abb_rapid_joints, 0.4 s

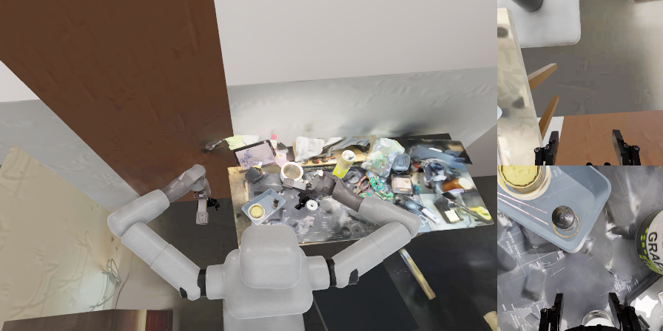R joints 93 66 -112 -111 49 48 33, 378 -214 81, 11 26 -96, 92 -39 0, 58. L joints -116 46 131 -100 1 -48 -63, 359 231 127, -14 1 -99, 3 100 1, 68. Camera -94 43 1344, 49 -1 -87, -7 -100 -2
T_ROB_R: MoveAbsJ [93.0,65.9,-111.6,-110.9,49.3,48.4,33.2], vmax, fine, tool0;
T_ROB_R: g_MoveTo 57.7;
T_ROB_L: MoveAbsJ [-115.9,46.4,130.9,-100.1,0.6,-47.6,-62.8], vmax, fine, tool0;
T_ROB_L: g_MoveTo 67.9;

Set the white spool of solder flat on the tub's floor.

T_ROB_R: MoveAbsJ [93.9,69.5,-112.5,-111.3,47.8,48.4,34.5], vmax, fine, tool0;
T_ROB_R: g_MoveTo 59.4;
T_ROB_L: g_MoveTo 67.6;
